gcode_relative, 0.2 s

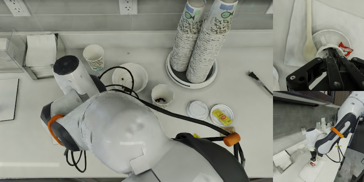R 494 388 62, -1 -1 -100, -53 85 0, 8. Camera 204 157 893, 44 7 -89, 14 -99 -1

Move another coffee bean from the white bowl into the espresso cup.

G91 G1 X0.3 Y-0.3 Z-0.6 A0.0 B0.0 C0.0 S0.3
